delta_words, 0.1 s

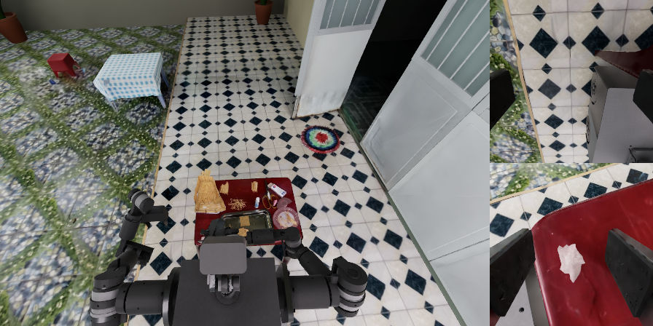R -238 1200 414, -60 78 18, 28 0 96, 50. L -473 1107 452, 1 100 -3, 100 -1 6, 86. Camera 1234, 0 79 62, 100 0 0

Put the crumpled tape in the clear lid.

R down 9 away 2 tipaway 0 close 2 L right 0 tipaway 0
